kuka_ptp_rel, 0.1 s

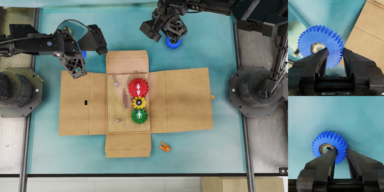R joints -37 29 3 2 71 -81, 240 -143 25, -16 -16 -97, 72 66 -23, 14. L joints 13 -10 33 12 68 -15, 99 207 130, 18 8 -98, -90 -38 -20, 24. Camera -160 -29 823, 18 0 -98, 0 -100 0

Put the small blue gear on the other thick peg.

R: GRIP(0.0)
L: PTP_REL {A1 -1.91, A2 1.54, A3 -1.54, A4 0.05, A5 -0.11, A6 0.42}
L: GRIP(0.0)
